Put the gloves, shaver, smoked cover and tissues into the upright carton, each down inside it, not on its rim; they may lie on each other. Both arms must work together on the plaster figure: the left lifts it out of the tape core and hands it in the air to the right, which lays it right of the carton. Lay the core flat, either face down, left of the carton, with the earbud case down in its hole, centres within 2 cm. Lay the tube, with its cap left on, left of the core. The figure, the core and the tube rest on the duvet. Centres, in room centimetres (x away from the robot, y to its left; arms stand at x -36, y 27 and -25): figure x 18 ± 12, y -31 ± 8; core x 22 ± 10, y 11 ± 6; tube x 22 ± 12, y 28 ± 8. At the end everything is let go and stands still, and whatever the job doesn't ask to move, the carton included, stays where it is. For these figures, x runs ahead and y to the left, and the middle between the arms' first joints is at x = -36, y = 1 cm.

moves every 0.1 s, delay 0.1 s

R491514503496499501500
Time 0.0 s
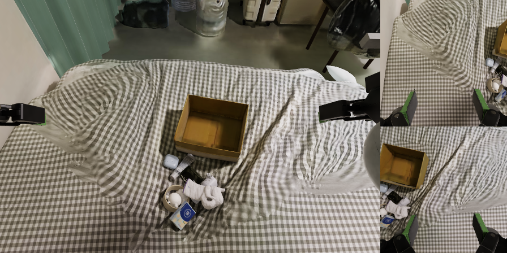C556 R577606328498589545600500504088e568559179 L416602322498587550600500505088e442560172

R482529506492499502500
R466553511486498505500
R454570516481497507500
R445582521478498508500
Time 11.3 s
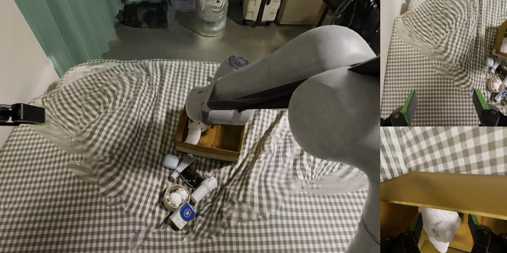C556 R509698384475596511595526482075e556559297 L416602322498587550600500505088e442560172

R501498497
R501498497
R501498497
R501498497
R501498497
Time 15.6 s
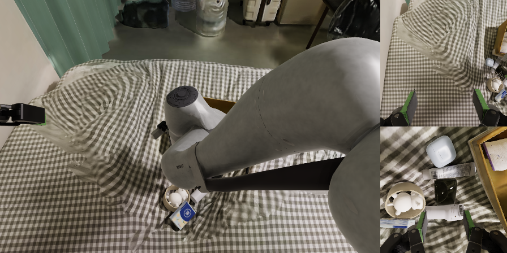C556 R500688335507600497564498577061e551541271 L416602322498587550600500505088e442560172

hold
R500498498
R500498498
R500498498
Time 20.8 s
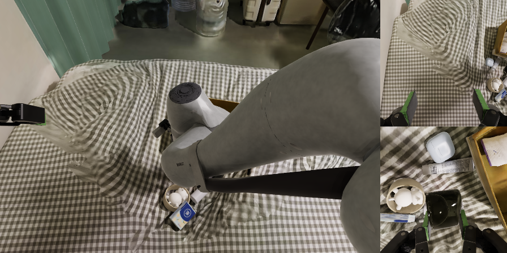C556 R501685334507600497564498577047e552539267 L416602322498587550600500505088e442560172

R505487508503502499490
R511474516505505497490
R522456530509508494490
R531442542512511491490
R540446556516513489490
R547456567518514487490
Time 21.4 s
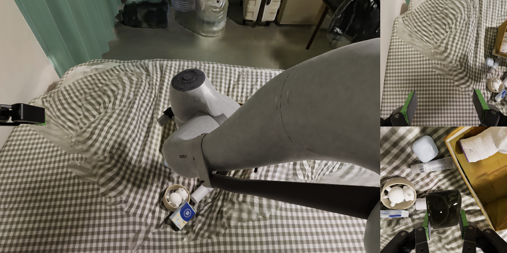C556 R508672343512599505569488571047e554537262 L416602322498587550600500505088e442560172

R552476573518515487490
R553491577516515488490
R550506578516515488490
R546518578515514488490
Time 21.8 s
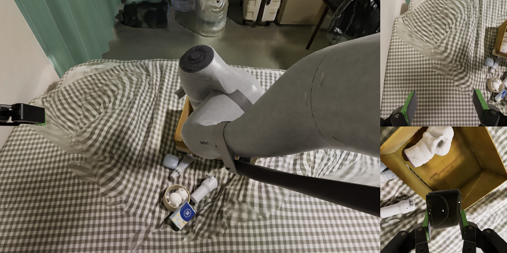C556 R525663361526595519575468557047e556537262 L416602322498587550600500505088e442560172

R532538565511510491490
R519553552506506495490
R507565539504503498490
R500570531503501499490
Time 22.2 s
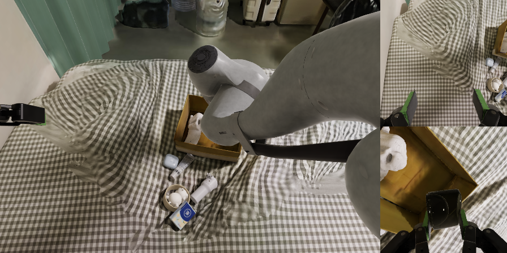C556 R535673374534591523577459548047e556542274 L416602322498587550600500505088e442560172

R498563526503501500490
R496555522
R496546521503500499490
R496541520504499499490
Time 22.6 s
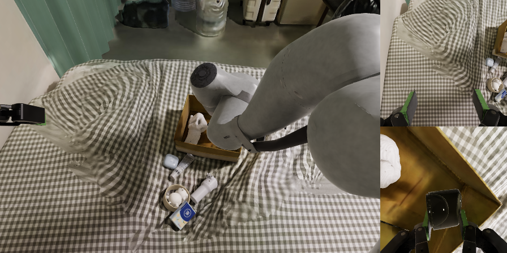C556 R536688377534591522578459548047e555549286 L416602322498587550600500505088e442560172

R496530518504499499490
R496521515504499499490
R496514514504499499490
R496510513504499499490
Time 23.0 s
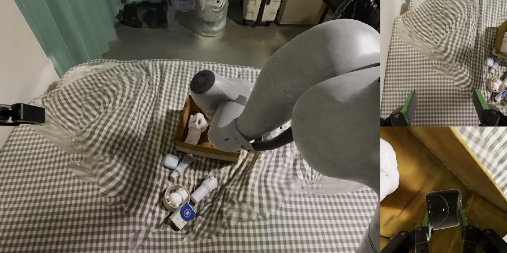C556 R536693379534591522578459548047e553552290 L416602322498587550600500505088e442560172

R496509512504499499514
R497510511504499499513
R497510509503499500513
R498509506502500500507
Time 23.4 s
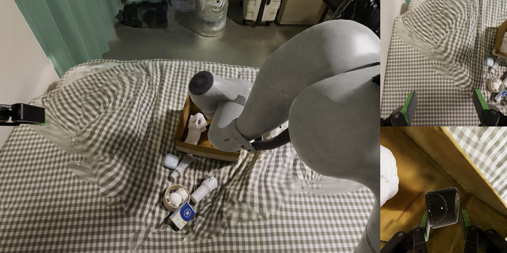C556 R535694381535590525577457547059e553553291 L416602322498587550600500505088e442560172

R499505504
R500501502
hold
R500497500
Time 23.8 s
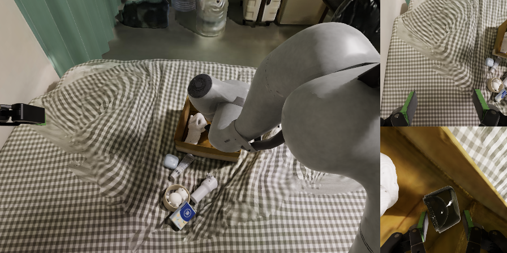C556 R535696382535590525577457547059e552555293 L416602322498587550600500505088e442560172

R501497499
R501498498
R501498498
R501498498
R501498498
R501498498
R501498498
R501498498
R501498498
R501498498
R501499497
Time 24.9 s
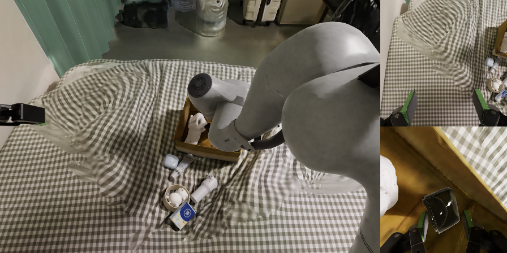C556 R534696382535590526577457546059e552555293 L416602322498587550600500505088e442560172

R501500497
R501500497
R501500498
hold
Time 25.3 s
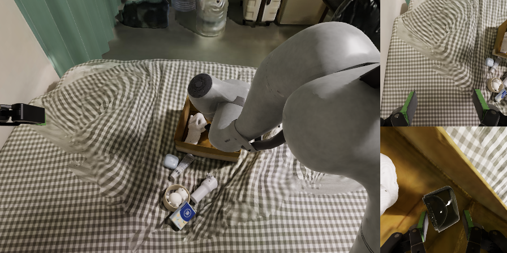C556 R535696382535590526577457547059e552555292 L416602322498587550600500505088e442560172

hold
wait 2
R499482498
R498464495
R496439488
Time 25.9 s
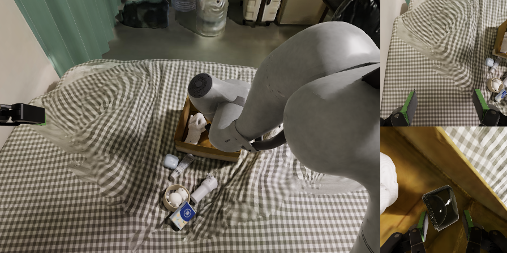C556 R535693382535590527577456546059e553552289 L416602322498587550600500505088e442560172

R494420479
R486429459497512504500
R480446442497524508500
R473474425496535512500
